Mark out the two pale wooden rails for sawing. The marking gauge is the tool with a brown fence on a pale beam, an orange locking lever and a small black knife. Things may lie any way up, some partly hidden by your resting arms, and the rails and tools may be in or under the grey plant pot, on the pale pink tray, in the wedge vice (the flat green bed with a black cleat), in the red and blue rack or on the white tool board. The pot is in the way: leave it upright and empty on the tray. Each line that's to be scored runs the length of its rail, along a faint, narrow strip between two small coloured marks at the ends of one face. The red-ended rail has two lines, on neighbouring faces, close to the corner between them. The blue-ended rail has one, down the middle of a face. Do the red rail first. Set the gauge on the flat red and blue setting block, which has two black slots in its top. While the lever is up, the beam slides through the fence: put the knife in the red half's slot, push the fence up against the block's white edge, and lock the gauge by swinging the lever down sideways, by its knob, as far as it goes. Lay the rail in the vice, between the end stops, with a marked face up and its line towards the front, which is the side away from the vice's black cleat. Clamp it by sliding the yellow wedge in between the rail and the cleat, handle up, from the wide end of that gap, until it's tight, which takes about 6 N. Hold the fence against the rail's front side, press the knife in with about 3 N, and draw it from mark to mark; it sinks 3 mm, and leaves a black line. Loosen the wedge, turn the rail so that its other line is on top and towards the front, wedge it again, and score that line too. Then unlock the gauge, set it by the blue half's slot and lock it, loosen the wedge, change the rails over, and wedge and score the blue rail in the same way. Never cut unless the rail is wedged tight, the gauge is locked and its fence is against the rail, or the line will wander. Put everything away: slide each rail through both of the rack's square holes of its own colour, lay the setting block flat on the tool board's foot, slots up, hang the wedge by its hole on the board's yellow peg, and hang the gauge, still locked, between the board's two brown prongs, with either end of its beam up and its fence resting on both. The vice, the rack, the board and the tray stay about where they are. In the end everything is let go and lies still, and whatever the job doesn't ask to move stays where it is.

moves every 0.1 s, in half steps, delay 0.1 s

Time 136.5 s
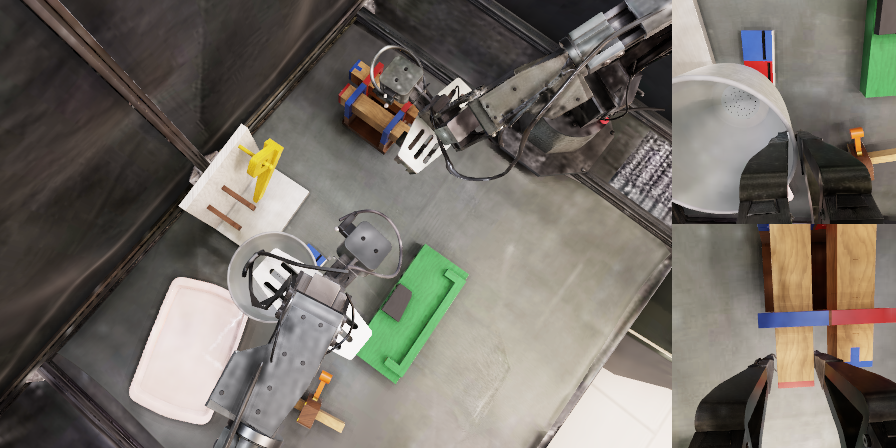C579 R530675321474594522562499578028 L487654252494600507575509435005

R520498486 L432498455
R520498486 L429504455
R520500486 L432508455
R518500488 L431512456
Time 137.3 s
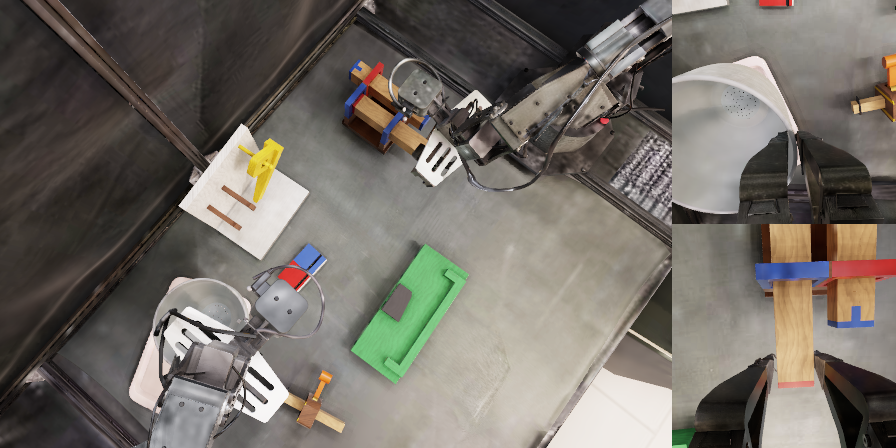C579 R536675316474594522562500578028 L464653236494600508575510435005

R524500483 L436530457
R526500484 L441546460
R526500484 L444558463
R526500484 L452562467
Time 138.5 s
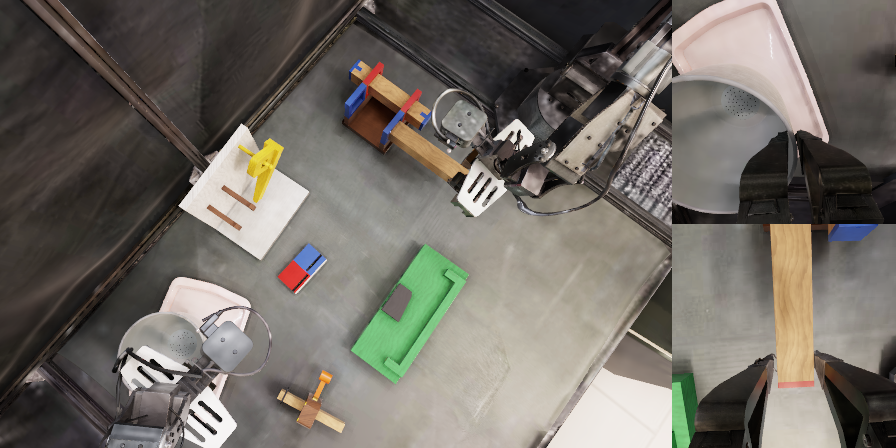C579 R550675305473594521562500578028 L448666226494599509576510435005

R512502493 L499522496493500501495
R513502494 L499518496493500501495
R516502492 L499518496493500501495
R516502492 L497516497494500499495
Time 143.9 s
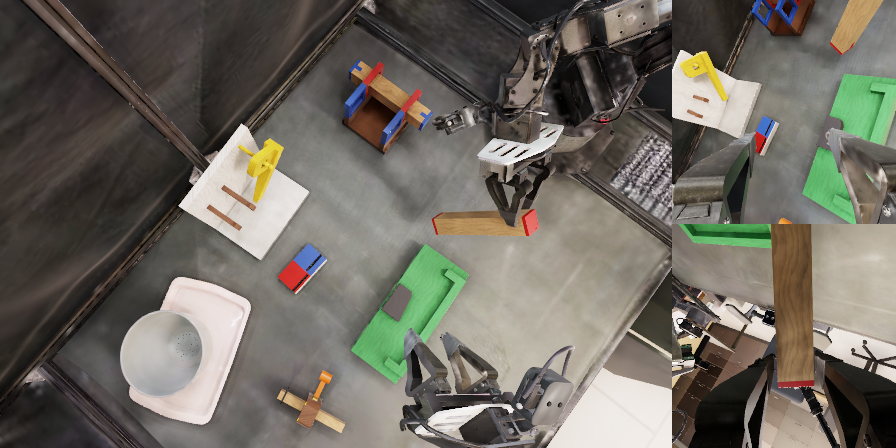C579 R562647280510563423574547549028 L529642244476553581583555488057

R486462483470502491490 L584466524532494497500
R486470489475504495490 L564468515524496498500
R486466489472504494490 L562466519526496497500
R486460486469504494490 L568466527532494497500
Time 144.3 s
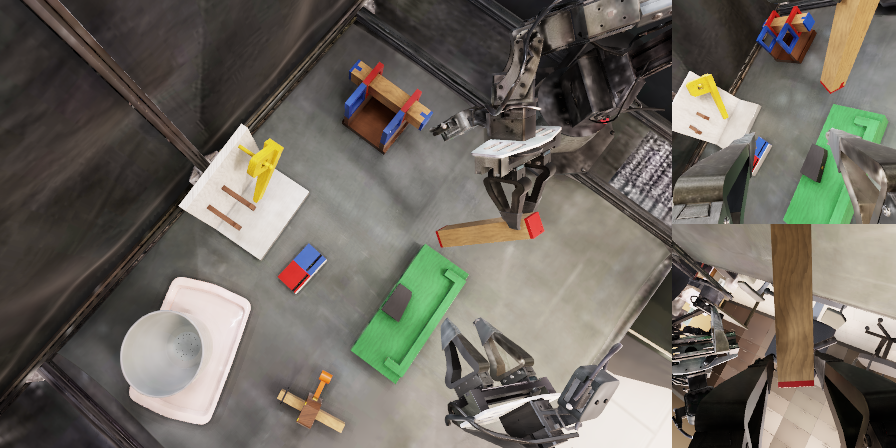C579 R561643278513552416576549542028 L540641248473542587582558498057

R486458486467502491490 L572464529533494496500
R488472489478502495490 L548466515525496495500
R488470489477504493490 L537464516526496494500
R487464487474504493490 L532464523529496494500
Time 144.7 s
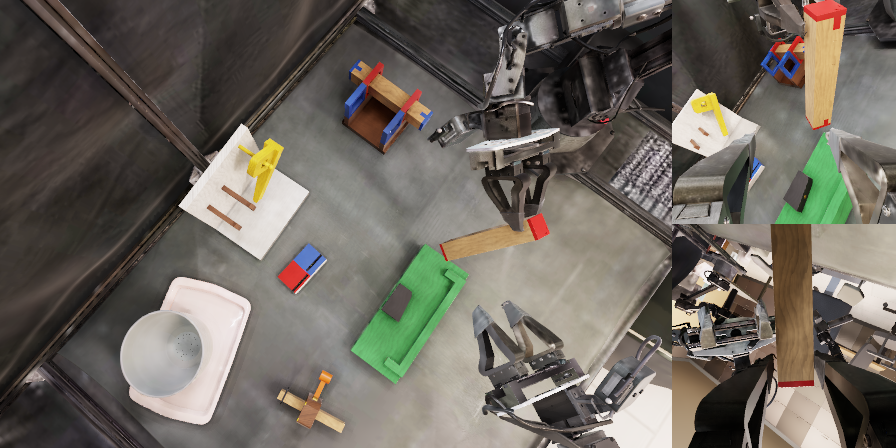C579 R561638276516539409579550535028 L549641252470529591581558508057

R486464489471504493490 L530466527530494496500
R487470490476504496490 L525464521526496494500
R490472490478504495490 L513464513518496493500
R491474492479504496490 L504462505511498494500
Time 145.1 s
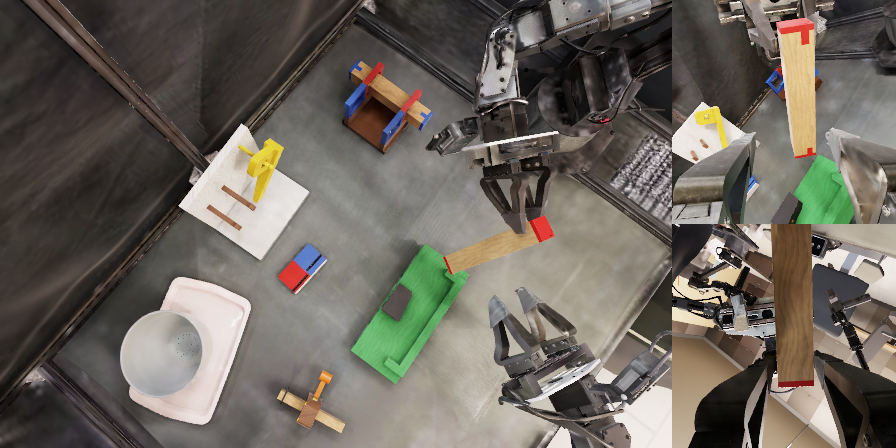C579 R559633274517527405581551529028 L554641256468518593580557517057

R492476494479504496490 L500462503508498494500
R492478494481504495490 L498464501508500494500
R494480492482504494490 L498464501508498494500
R494478492481504495490 L498466501506498495500
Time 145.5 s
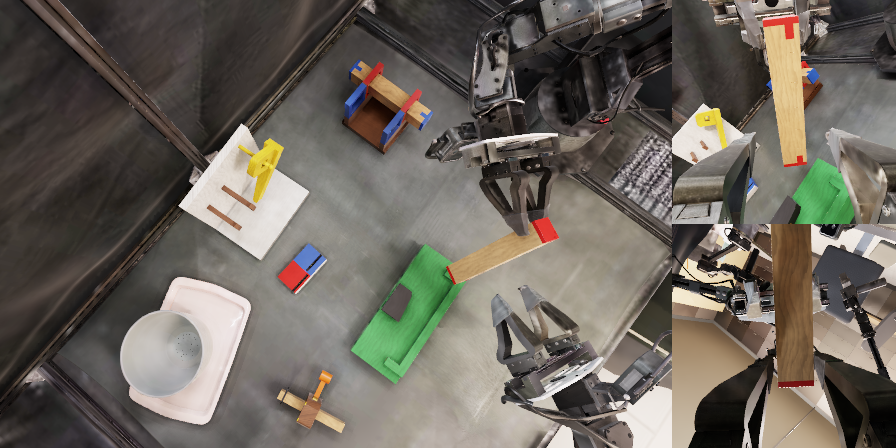C579 R559630273517518403583551524028 L555641256467517593580557518057

R496482495485504497490 L498470501506500495500
R497490497489502499490 L497478500
R499494498493502501490 L497480500
R499496498494502499490 L497486500
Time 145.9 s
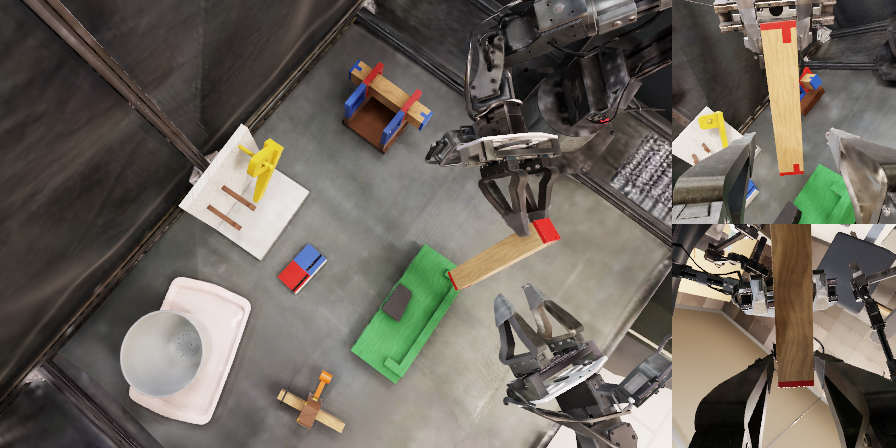C579 R558628272517513402584550521028 L555638256467515593581555520057

R499496498494504499490 L499492498
R499496498494504499490
R499496498
hold
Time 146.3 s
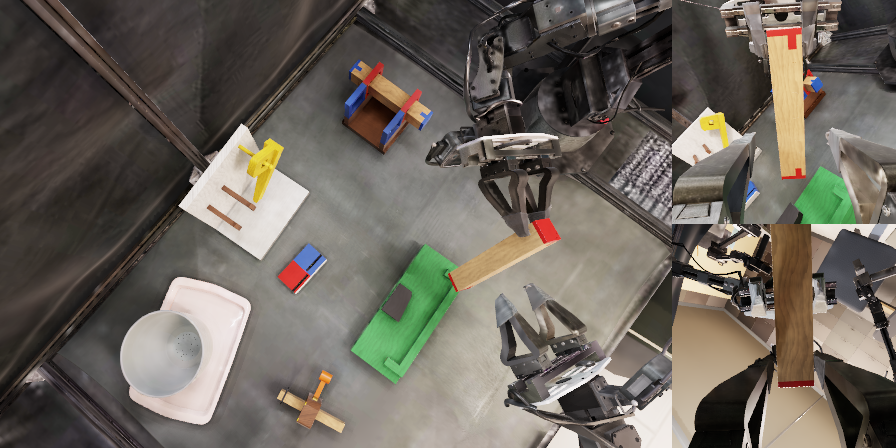C579 R558627272516511402584550519028 L555637256468514593582554520057

hold
hold
hold
L494500515
L490502529
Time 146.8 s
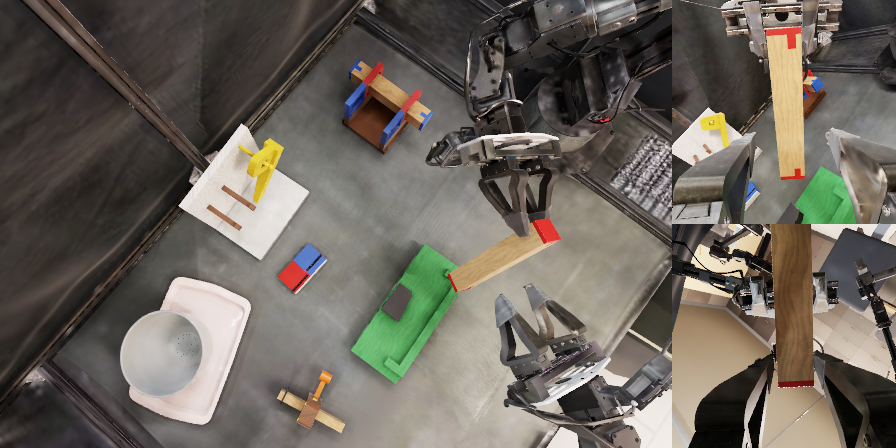C579 R558627272515510402584550518028 L555637256468514594582554520057

L484502537500498497500
L484502534
L487504529
L492504522
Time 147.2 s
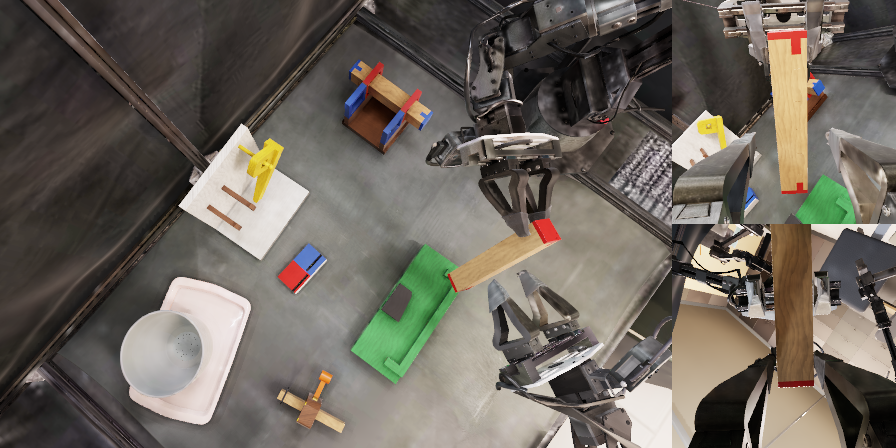C579 R558627272515510402584550518028 L553637261468515593582554520057

L495504519
L494506521
L494504521
L493506523
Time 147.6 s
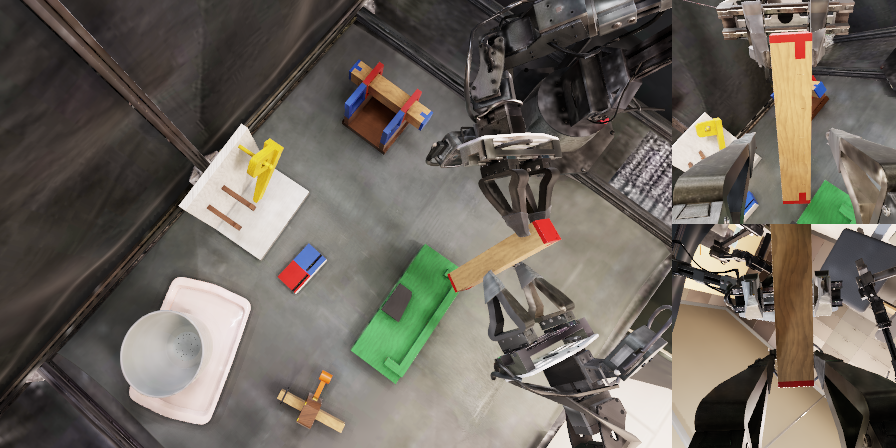C579 R558627272515510402584551518028 L552637264468515593582553520057

L495504517
L497506513
L501506507
L502506506500500500479
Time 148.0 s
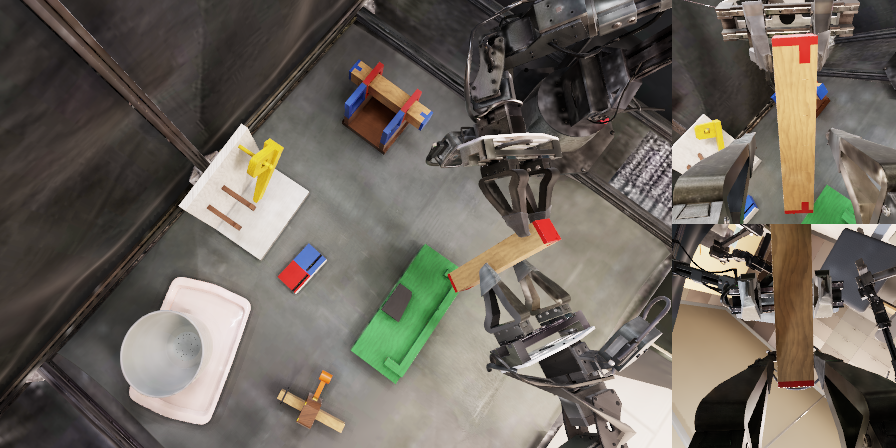C579 R558627272515510402584551518028 L551637266468515593582553520057

L502506506500500500479
L501506504500498500488
L501508504
L501510504
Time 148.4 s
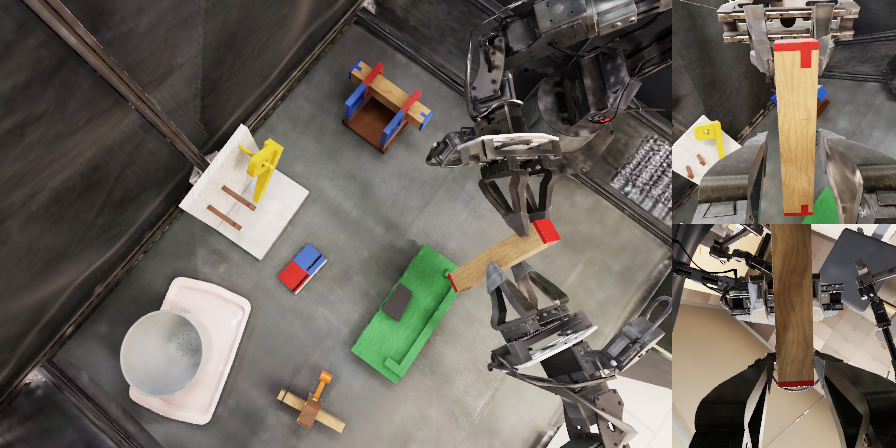C579 R558627272515510402584551518028 L551636266468515594583552520037

L500512503
L500506500
L500504500498500501462
L499500498498500501462
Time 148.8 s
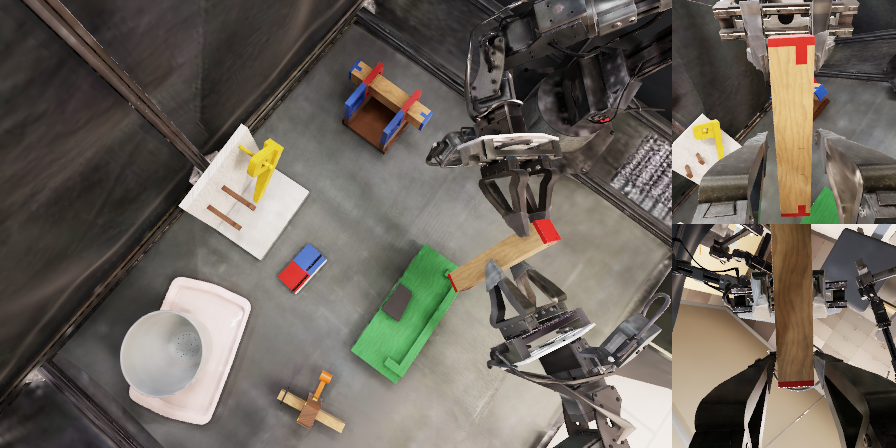C579 R558627272515510402584551518028 L551638266467515593582553521033

L499500498498500501472
L499500498498500501472
L497500500500500500472
hold
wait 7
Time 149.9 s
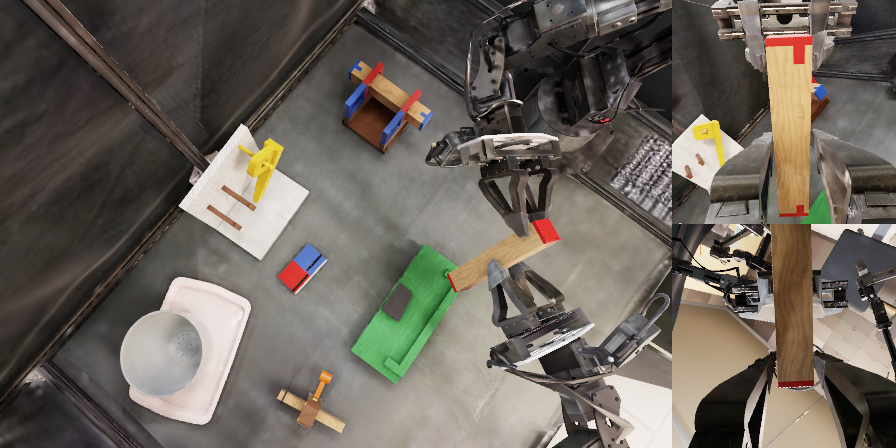C579 R558627272515510402584551518028 L551638267468514594582553520028

hold
hold
R501498502500498500514
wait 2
R494500499498502501492 L503490500
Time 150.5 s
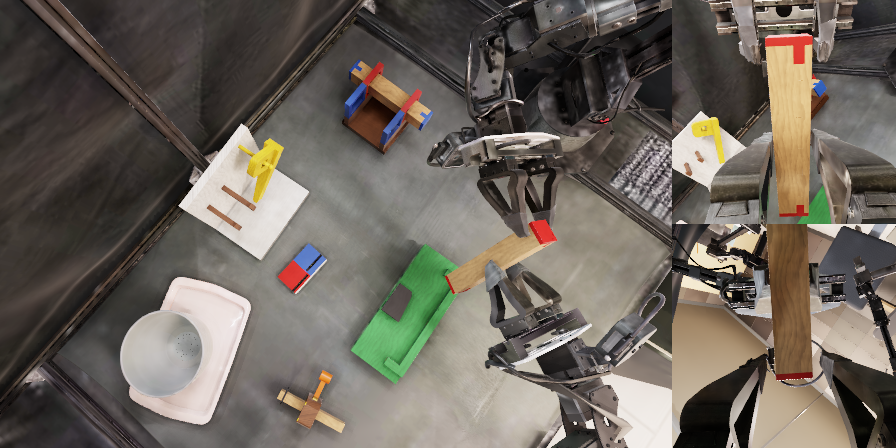C579 R559627272517510402584550519040 L551639266467516593582553520028

R494500499501502502491 L504490502
R494500499501502502494 L504490502
L503492500
L503492500
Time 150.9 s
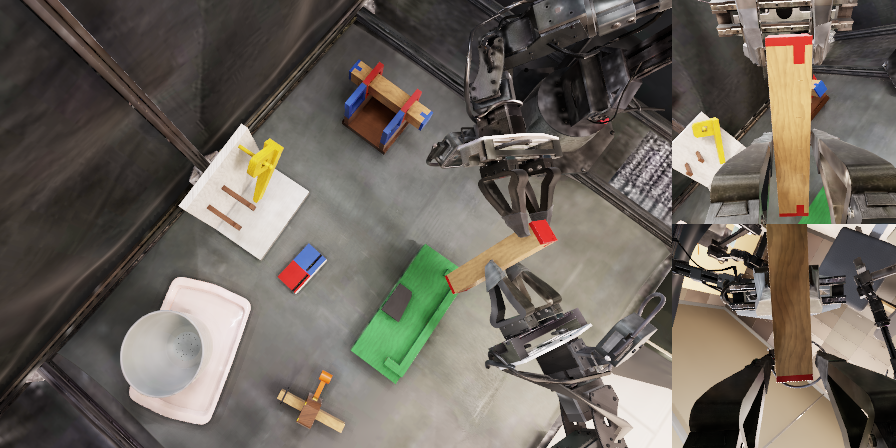C579 R558627272516510402584550519032 L551639266467515593582553520028

L503494500
R495498519 L503494500
R492496540 L503496500
R489494556
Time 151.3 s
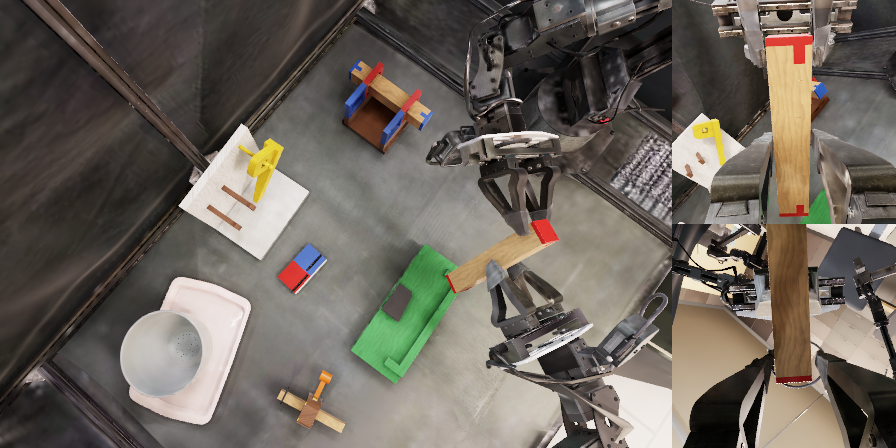C579 R558627273516510402584550519032 L551638266467515593582553520028

R488494559
R487508554515498506506 L491516489484504500490
R485524551529498510506 L480534482470506498490
R482532551539498512500 L474540477461510496490
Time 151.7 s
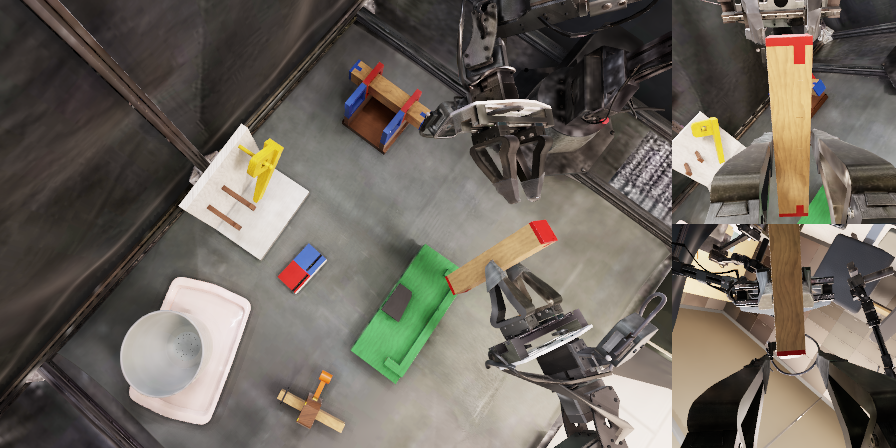C579 R556628283516516402583551522035 L550639266468519593583554517028

R481534552541498513500 L471544474456510497490
R479534553543498514500 L468546477455508495490
R479534553543498514500 L467546478455508495490
R477532555543500514500 L468544477455508495490
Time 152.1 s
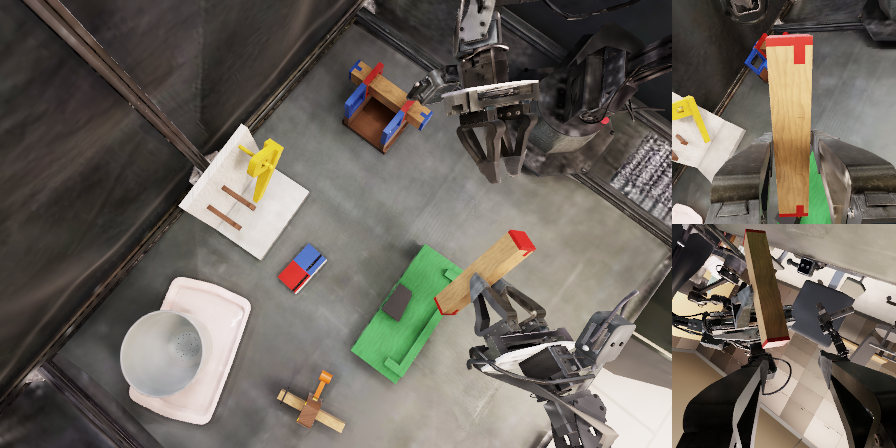C579 R553633292516540410579550536037 L547645261475542587584554498028

R477534555543500514500 L468544477455508495490
R477532555544500513500 L470544476455508495490
R479534556544500513500 L473546476455508495490
R477532555543500514500 L474546475455508495490
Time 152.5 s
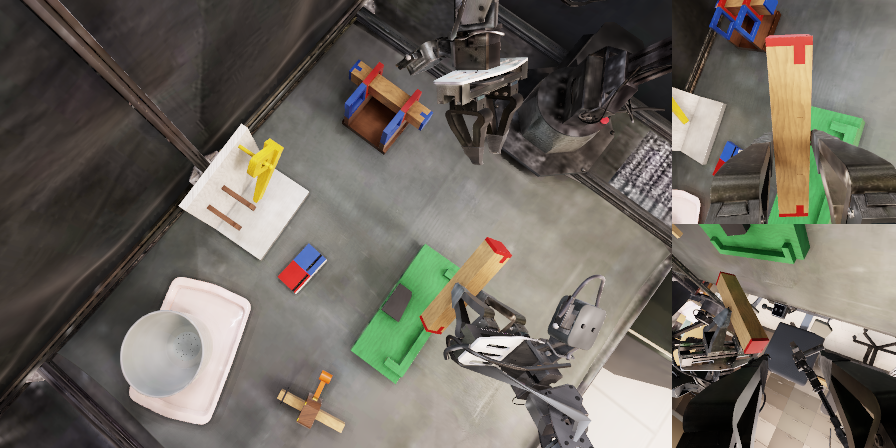C579 R549639301513562423574546549037 L542651258480564574585549480028

R477532555543500514500 L474546475455508495490
R477532555544498516500 L474548475455508495490
R479532553545498515500 L476546473454508494490
R479532551545498515500 L476548473454508494490
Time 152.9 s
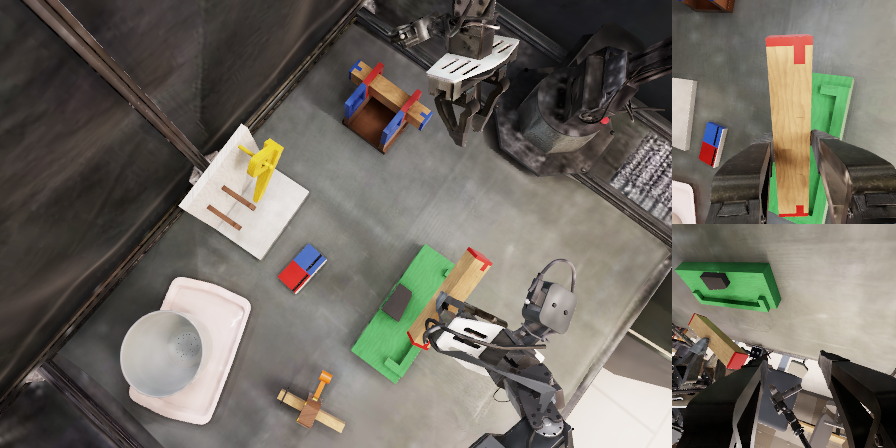C579 R546645310507580441571537560037 L539657254486582556584540463028

R478532549544498516500 L478548474454506494490
R476532550544496516500 L480548475455506495490
R476532550544498516500 L483546476454506494490
R480534548544498516500 L486550480454506494490
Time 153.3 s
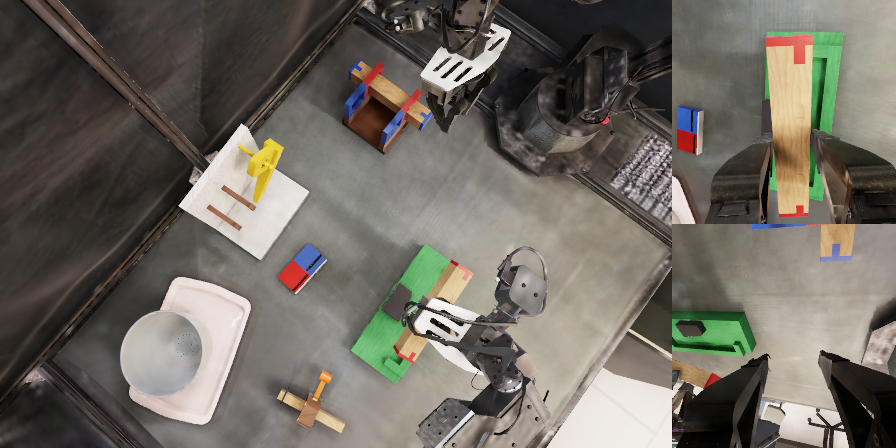C579 R542651319501593464567526569037 L534663250490594534582527449028

R483538545544498516500 L489560480454506494490
R491528530530498509500 L494550487469504497490
R493528526526498507500 L498548488471504496490
R496530527528498506500 L503550487469504497490
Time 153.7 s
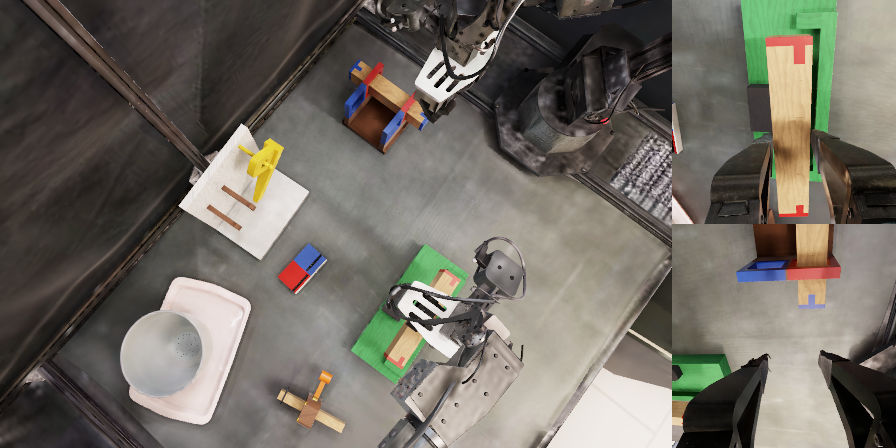C579 R539656325494599484565516574037 L532668248494599513580513442028

R495532525529498507500 L501552489469504497490
R495522517519498505500 L498542494477500498490
R499522514517498505500 L500530497487500497490
R500522513515498503500 L505522496492500499490
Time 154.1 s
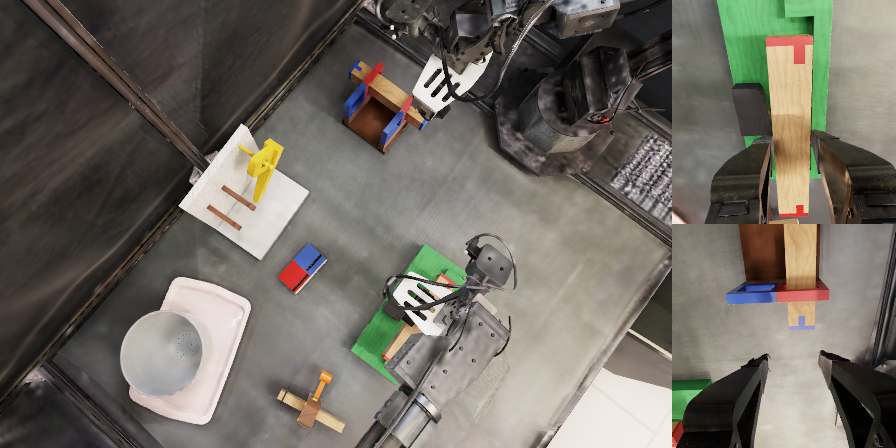C579 R537659328490599497564509576037 L531673247495600501579504439028

R499522511515498503500 L506518495
R499522511515498503500 L506520495
R499522514517500505500 L503520495
R500522513518498503500 L502514496
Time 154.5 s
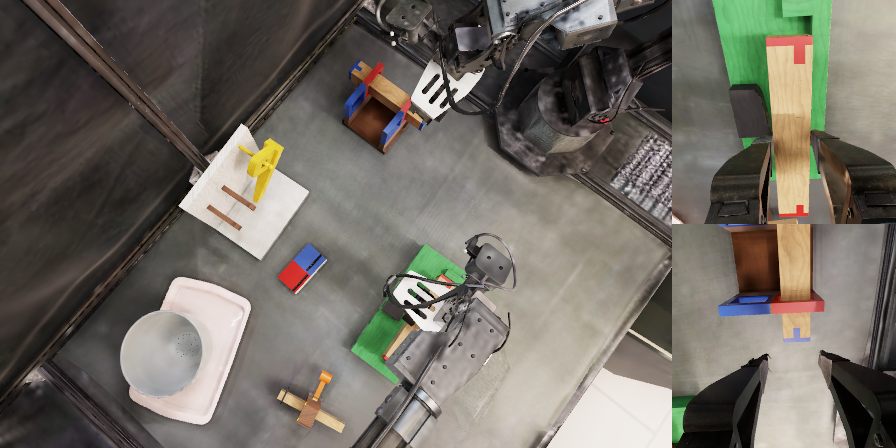C579 R537662330487599504564505577037 L532674246495600499579503438028

R500518510513498503500 L502510499
R502512506507498499500 L500506500
R502508506 L500504500
R502506506
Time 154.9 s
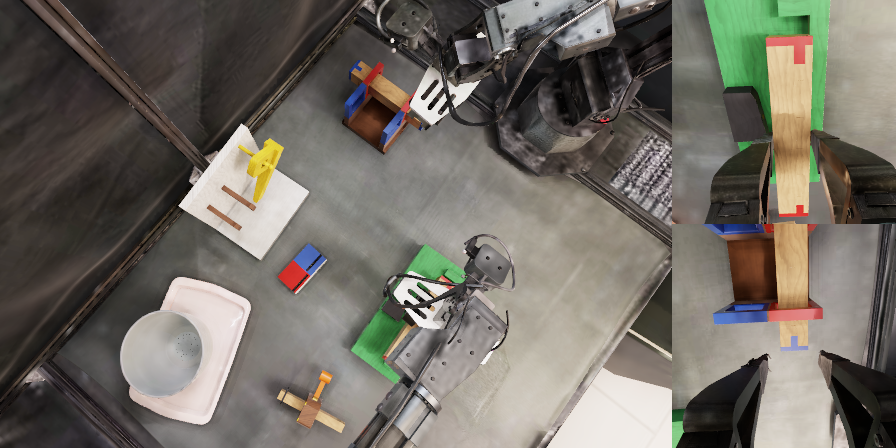C579 R536663330486599509563502577037 L532675246496600498579502439028

R504506505
R504506505
R503504503
hold
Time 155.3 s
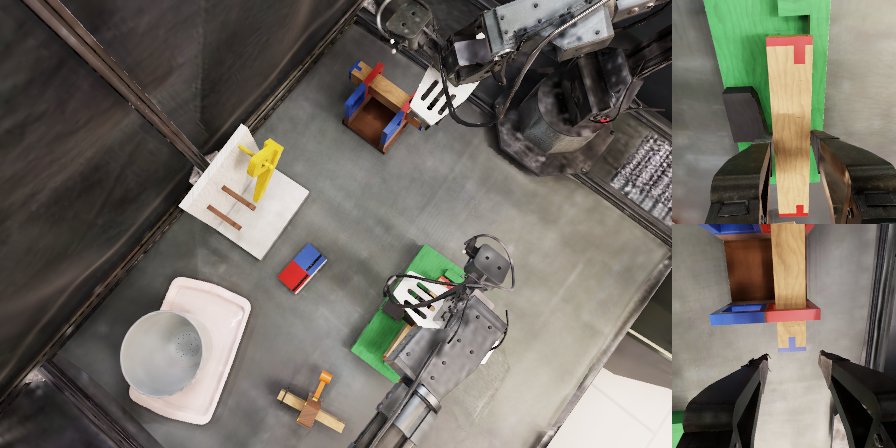C579 R537664331486599510563501577037 L532676246495600498579502439028

hold
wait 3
R497522503 L501504502506498498490
R497540505501500502500 L504506505510494497490
R495532504 L501504502507494499490
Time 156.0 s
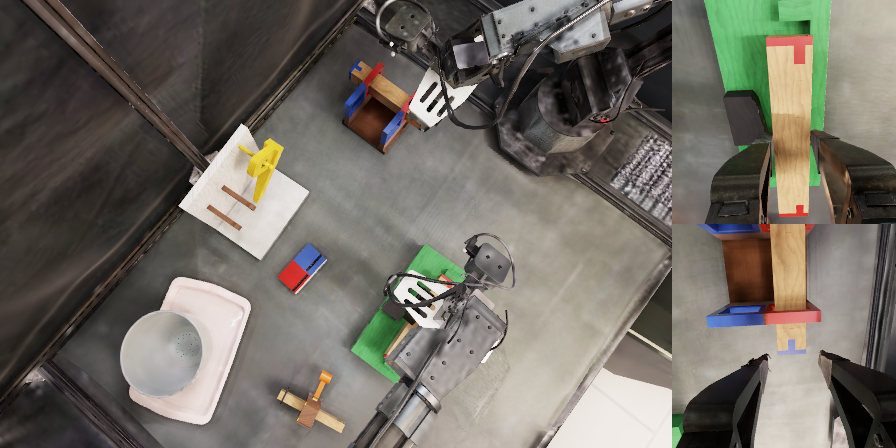C579 R536666331486598511563500578037 L532676247496600499579503439028

R497528505 L500500497
R495528507 L499504493
R495530507 L501504494
R495528507 L499506493
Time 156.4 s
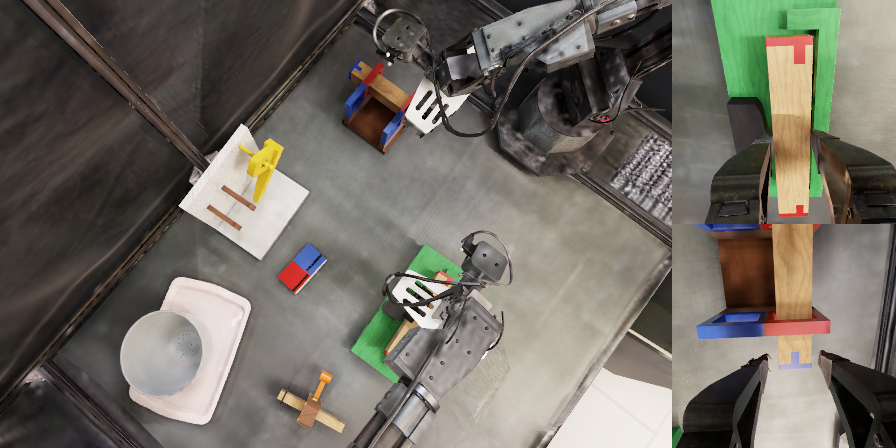C579 R536672331486598511562500578037 L533678248497600502581504441028

R496522508 L500506490
R498512507 L502506493
R499504506 L503506495
R501502504 L507504496
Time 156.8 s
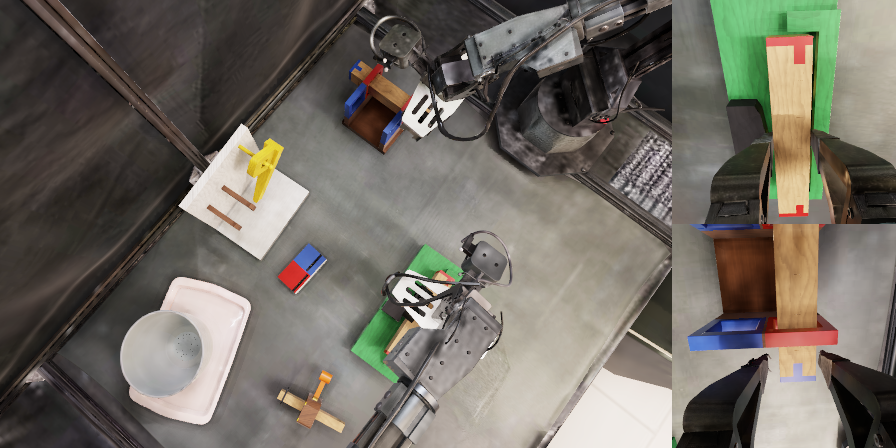C579 R535675331486598511562500578037 L533678248497600502581504441028

R499500506 L510504500
R501500504500502500463 L510504497
R501500504500502500463 L511506494
R501500504500500500473 L511506494
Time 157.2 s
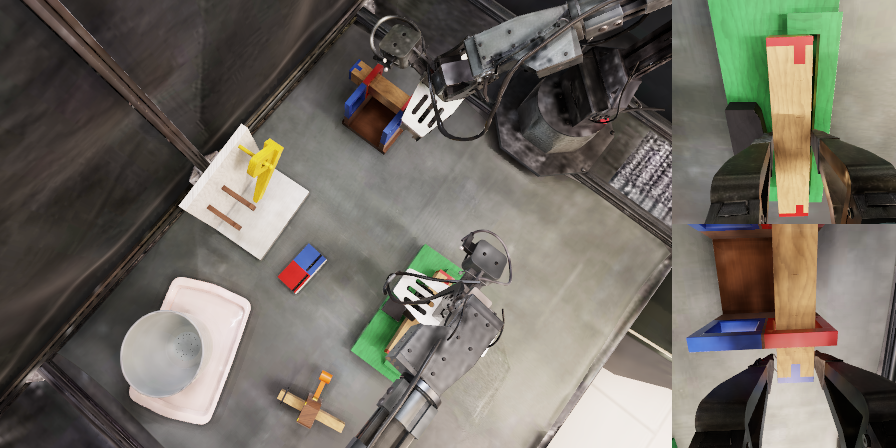C579 R535675332486598511562500578028 L533679249496600501581504441028

R501500504500500500473 L511506494
R500500503500500500473 L511506494
L511504494
L511504494502502499514
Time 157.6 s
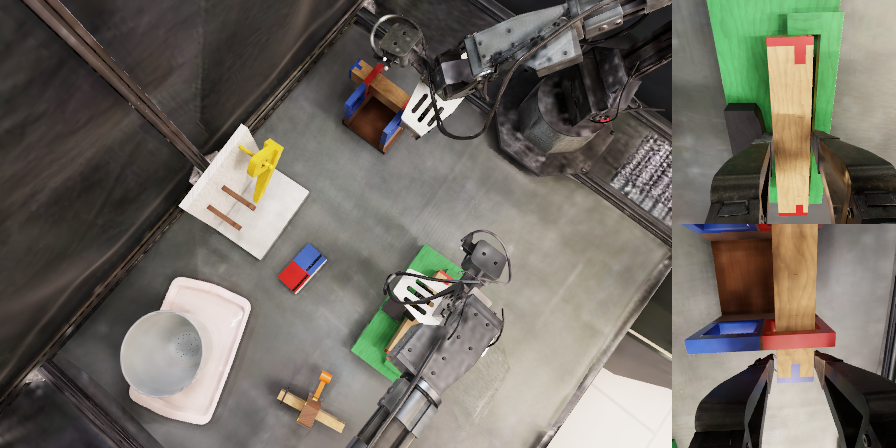C579 R535675332486598511563500578028 L533679249496600501581504441028

L511504494502502499513
L512504496502502499511
L505504491
L501504492
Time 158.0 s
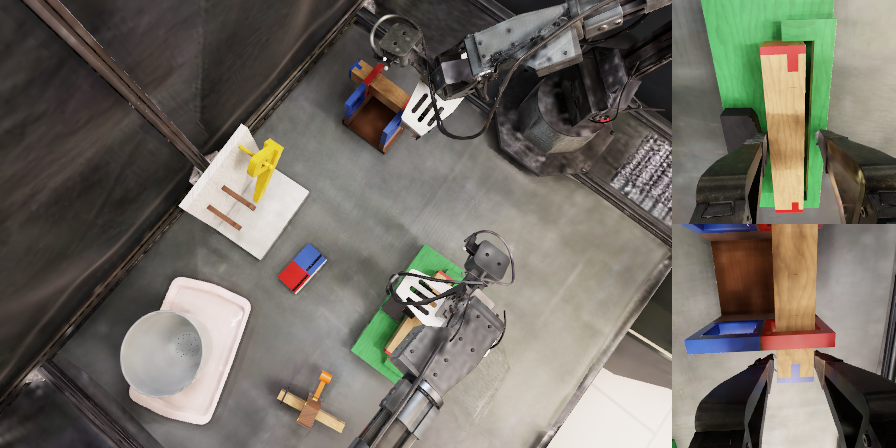C579 R535675332486598511563500578028 L534680249497600502581504441039

L497502497
L499502496
L499502496
L499502496
L497502497
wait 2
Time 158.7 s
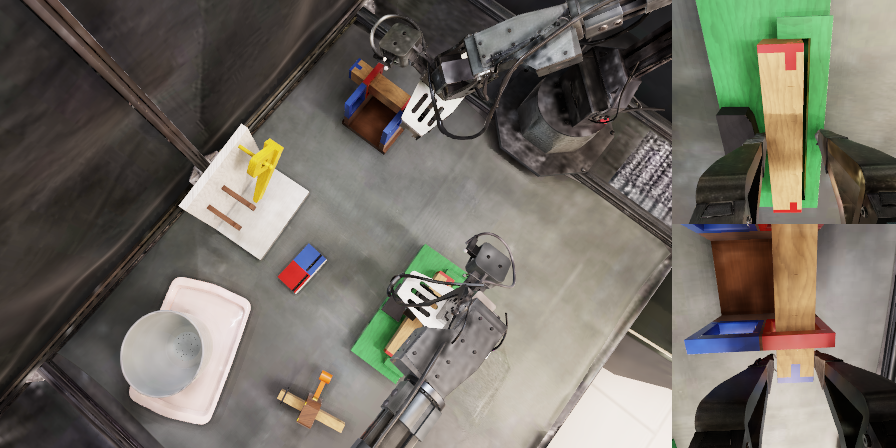C579 R535675332485598511563500578028 L534680248497600502580504441039

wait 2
R503498497 L503500497
R506496495 L508500494
R514496489 L506500495
R519496482 L506500498
R526496478 L504500499
R528496474
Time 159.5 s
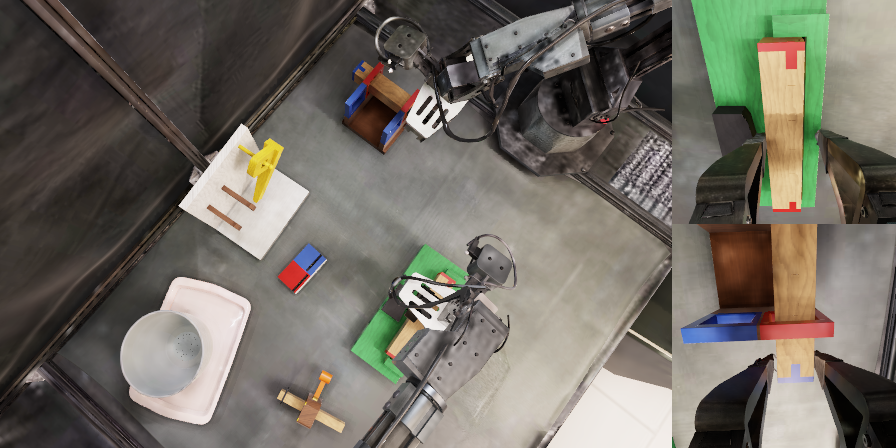C579 R537675331485598511562500578028 L535680247496600502580504441039

R528498474 L501496502
R528498474 L500490503
R527498476 L500462503
R527498476 L503432503
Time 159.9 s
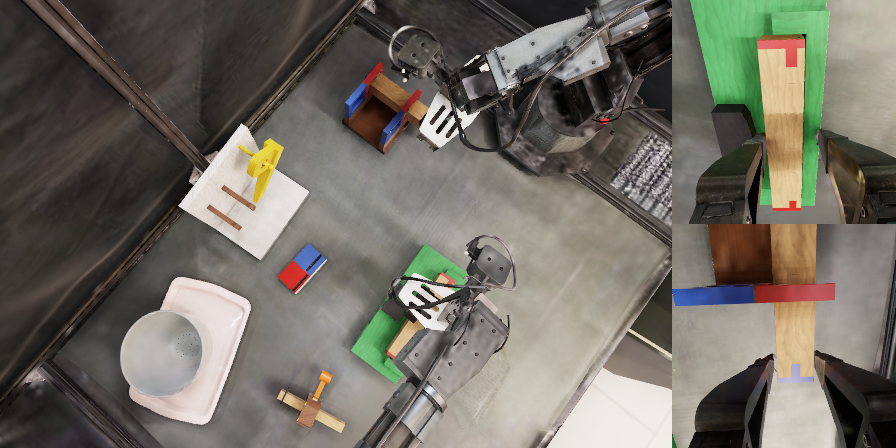C579 R542675327485598511563500578028 L535680247496600501580504441039

R519498482 L507434505
R520498484 L489426512508502491525
R520498481 L473416517514504486525
R524500478 L458412519516504485515
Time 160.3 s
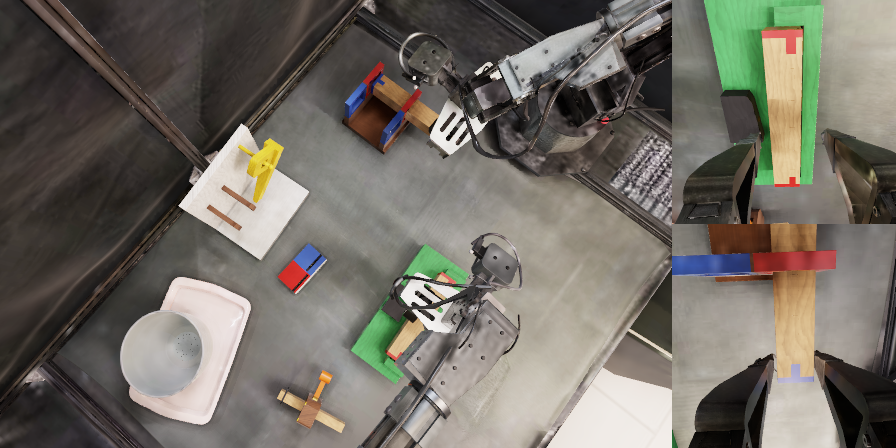C579 R545675324485598511563501578028 L534672246496600501580504440056

R524500478 L436432526517504486500
R525498480 L420454529515502487500
R525498480 L413468532515502487500
R517498483 L433476526512500490500
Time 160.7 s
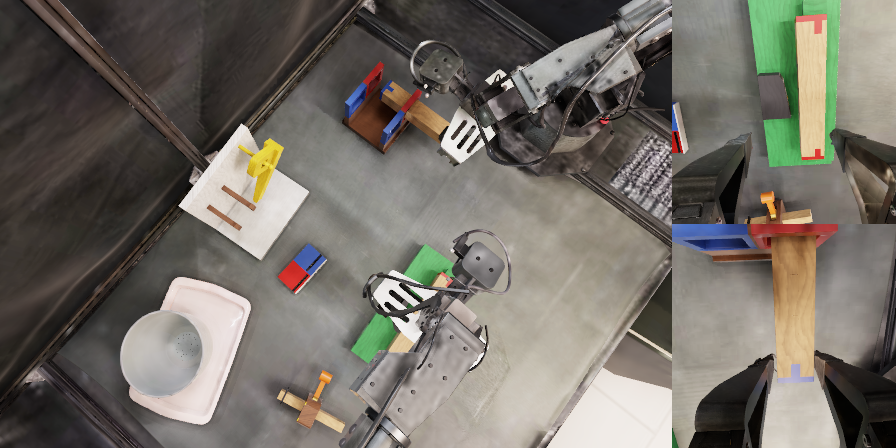C579 R549675321485598511563501578028 L525663249503600509578503437064

R517500483 L435486525512500490500
R520500484 L429492524512504490500
R525500480 L418494529514504489500
R517498483 L433494526511500491500
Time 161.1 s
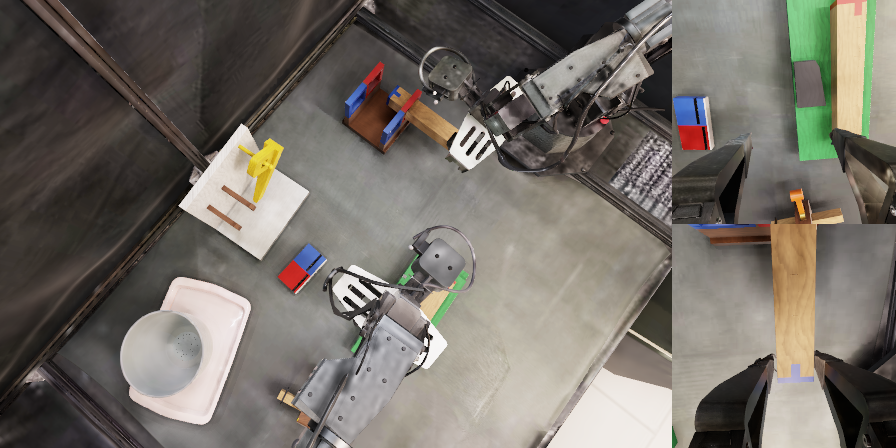C579 R552675319485598511563501578028 L514663252509599515576503435064

R519498485 L433500526511500491500
R520498484 L431508523512502490500
R525500480 L420512529514502489500
R519500485 L435506528511500491500
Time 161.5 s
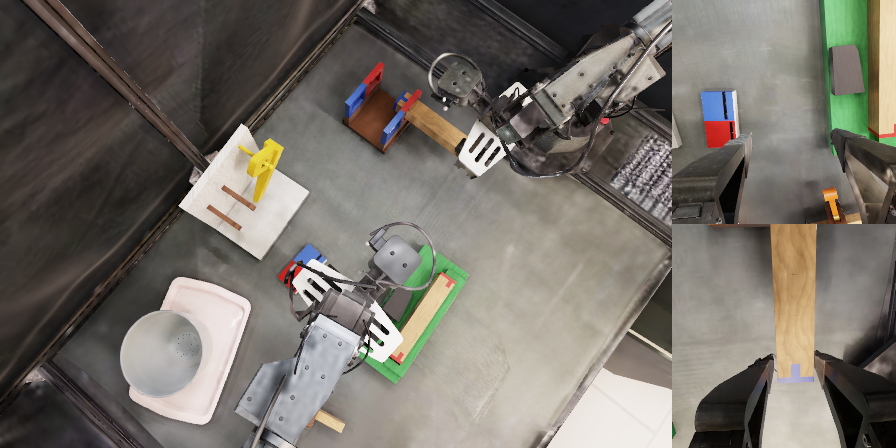C579 R555675316485598511563501578028 L502665255514597520575502434064

R519500485 L436514526511500491500
R520500484 L438522525510502490500
R523500481 L427530531513502487500
R519500485 L441520525511498491500
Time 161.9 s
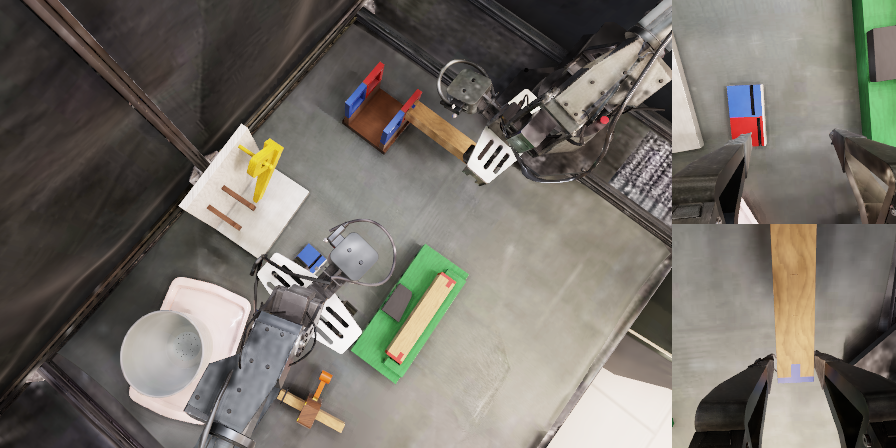C579 R558675314485598511563501578028 L492669259520595524573502431064

R520500486 L452532526511498491500
R521500485 L465546526512502490500
R523500481 L460564530512502490500
R519500485 L464554522506496492500
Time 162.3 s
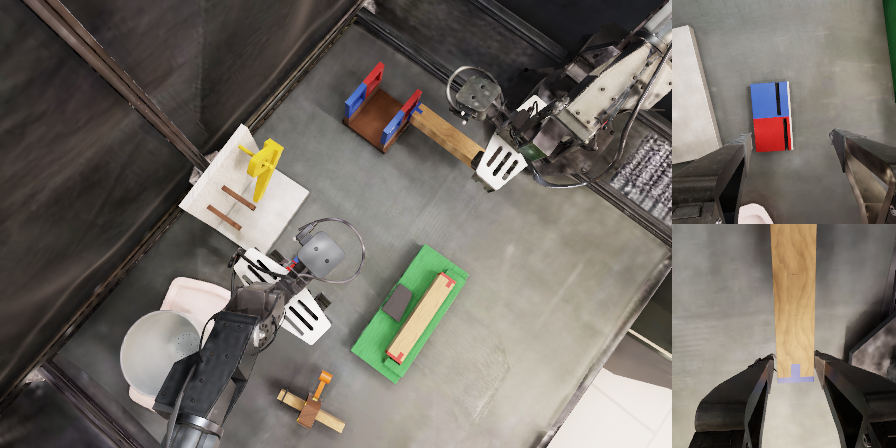C579 R561675311485598511563501577028 L485675263526592530571503430064

R528500477502490499490 L476530512502494496500
R539498466502484499490 L488514504
R532498463503468500490 L494510502
R514498470503460500490 L493510501
